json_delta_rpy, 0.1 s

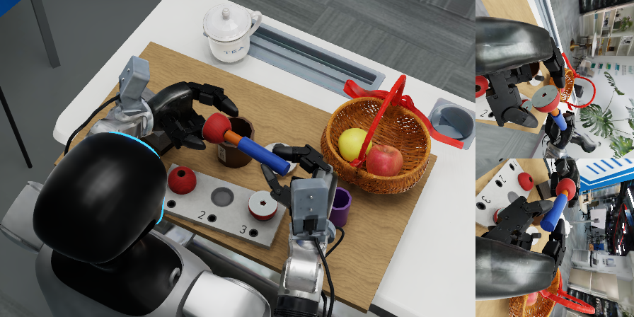R 305 -55 220, 18 98 -9, 96 -16 21, 21, tips 13 73 133, 9 99 126, -39 46 65. L 322 52 225, -21 -97 7, -98 21 -2, 67, tips -5 -45 125, -1 -124 127, -41 -44 58. Camera -313 -317 1216, 50 26 -83, 46 -89 0

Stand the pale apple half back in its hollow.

{"right": {"grip": 0.00}, "left": {"position": {"x": 0.3, "y": -0.2, "z": 0.6}, "rotation": {"roll": -0.2, "pitch": -0.1, "yaw": -0.4}, "grip": 0.73}}
